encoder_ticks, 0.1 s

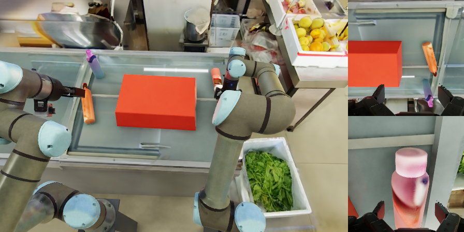R joints 79 -54 77 -89 -93 -186, 603 -304 73, -41 3 -91, -7 -100 -1, 85. L joints 72 -127 111 -104 -83 -14, 372 366 439, 51 -2 -86, 3 100 -1, 87. Camera -90 -43 1056, 53 3 -85, 5 -100 0
2946,1438,2926,1031,995,-64,85,2867,598,3315,862,1106,1891,87

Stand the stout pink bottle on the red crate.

2945,1439,2953,1004,994,-66,85,2867,598,3315,862,1106,1891,87
